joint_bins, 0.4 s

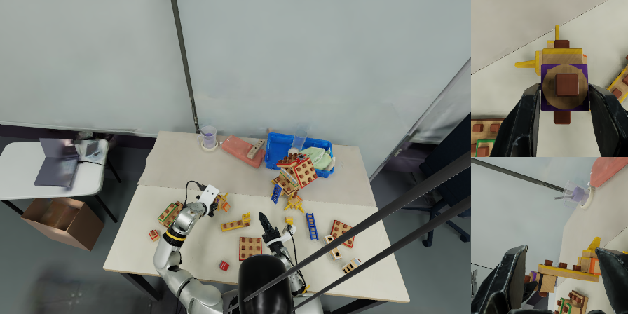R joints -5 -12 20 -38 81 3 -32, 315 -43 190, 93 36 2, 14 -31 -94, 50. L joints -60 57 -15 -5 -61 82 -9, 379 153 184, 67 -31 -67, -52 -84 -13, 31. Camera -103 78 1016, 66 -1 -75, 2 -100 3

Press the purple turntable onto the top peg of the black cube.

128 128 128 128 128 128 128 156 110 121 104 163 134 123 115 0
